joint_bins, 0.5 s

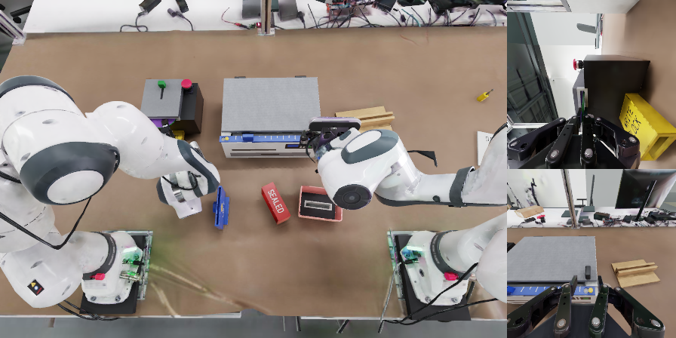R joints 45 -6 14 -146 -82 139 127, 359 -154 212, 76 -1 -65, -2 -100 0, 44. L joints -44 31 -8 -150 107 86 -90, 442 372 114, 94 33 1, 1 1 -100, 4. Camera -14 35 938, 32 2 -95, 0 -100 -2

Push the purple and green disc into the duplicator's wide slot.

128 128 128 128 128 128 128 135 129 127 126 126 129 128 127 67
